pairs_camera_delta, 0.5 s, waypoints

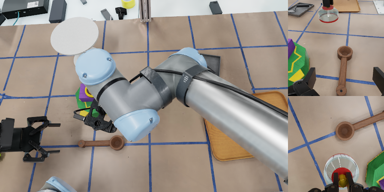R -79 66 640, 5 41 91, -94 -28 18, 14. L -292 147 647, 87 7 49, 16 90 -41, 88. Camera 796, -5 -41 -91

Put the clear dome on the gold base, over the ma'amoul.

R: position x=-119 y=-182 z=+75 rotation rx=+0.1 ry=-0.1 rz=-0.1 grip=-9 | L: position x=-1 y=+0 z=+0 rotation rx=+0.2 ry=-0.2 rz=+0.1
